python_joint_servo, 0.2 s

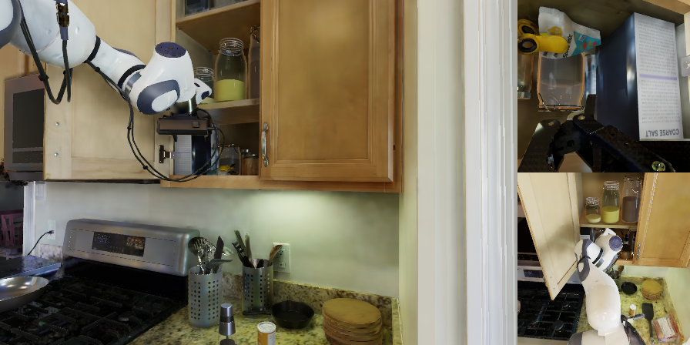R joints 11 11 -1 -88 40 151 -45, 782 169 633, 75 43 -51, -50 87 -1, 87. Camera 18 -440 512, 91 42 1, 42 -91 1
arm.servo_j([0.188, 0.186, -0.026, -1.529, 0.694, 2.629, -0.792])
arm.gripper.move(0.087)

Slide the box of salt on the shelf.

arm.servo_j([0.193, 0.246, -0.028, -1.440, 0.675, 2.615, -0.760])
